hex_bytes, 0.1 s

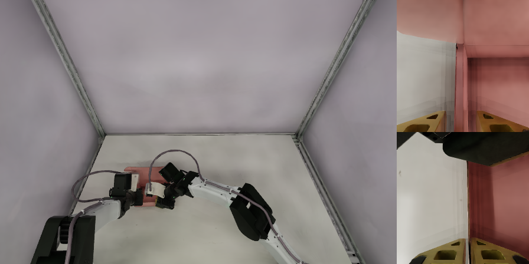R -170 825 387, -64 76 -4, -2 3 100, 1. L -271 823 424, -2 81 59, 100 0 3, 20. Camera 861, 0 71 70, 100 -1 0

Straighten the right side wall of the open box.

800800800800800800FFF81E7FF7DE804808803C7C
